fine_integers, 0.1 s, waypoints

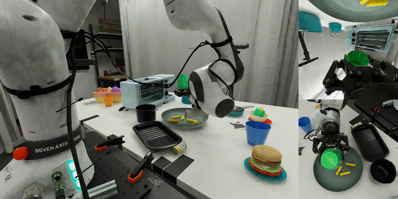R 619 36 177, 59 81 1, -81 59 -2, 79. Camera -58 -390 337, 67 70 -26, 71 -70 -6
61912,3633,17733,-7422,14273,7204,7872

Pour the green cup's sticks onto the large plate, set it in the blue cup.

61813,4590,21871,-6669,12604,7829,3830
